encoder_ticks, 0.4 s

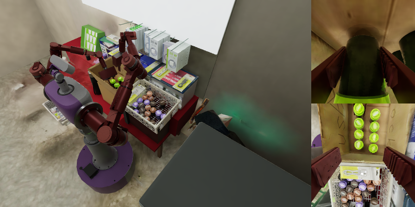R joints 26 106 -11 -42 126 87 -32, 486 98 317, 1 21 -98, 100 0 1, 60. L joints -7 37 26 -95 -135 57 -98, 474 279 39, -14 -62 -77, 98 -22 0, 42. Camera -185 -802 1137, 50 41 -76, 63 -77 0
2350,3257,1929,1575,3487,3039,1681,60,1965,2468,2341,971,508,2699,935,42

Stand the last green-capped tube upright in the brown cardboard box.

2350,3257,1929,1575,3487,3039,1681,60,1970,2469,2341,972,510,2695,941,35
